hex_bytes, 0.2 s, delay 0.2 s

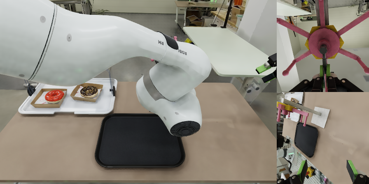R 473 325 522, -68 72 9, 72 64 28, 88. L 145 292 578, 9 0 100, -100 0 9, 8. Camera 581, 1 62 79, 100 -2 0

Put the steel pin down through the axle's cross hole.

8008008008008008000008407FD800800800800FFB
